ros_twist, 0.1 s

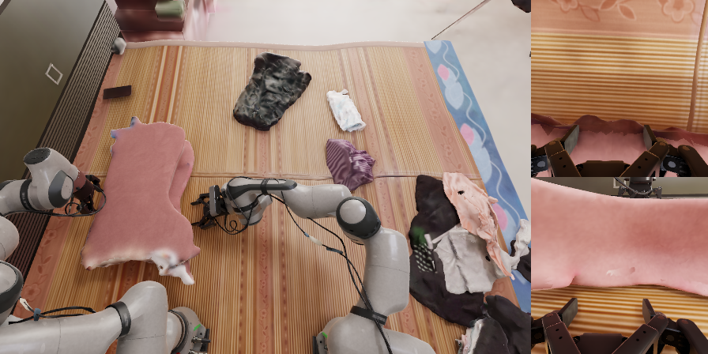R 421 321 29, -18 93 -33, 98 19 -2, 89. L 429 681 96, -3 2 -100, 99 12 -3, 89. Camera 75 5 1134, 44 1 -90, 6 -100 2

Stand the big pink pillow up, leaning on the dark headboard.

right_twist: {linear: {x: -0.017, y: 0.123, z: 0.012}, angular: {x: 0.20, y: 0.06, z: 0.00}}
right_gripper: {position: 0.089}
left_twist: {linear: {x: -0.002, y: 0.012, z: -0.014}, angular: {x: -0.06, y: -0.01, z: -0.01}}
left_gripper: {position: 0.089}
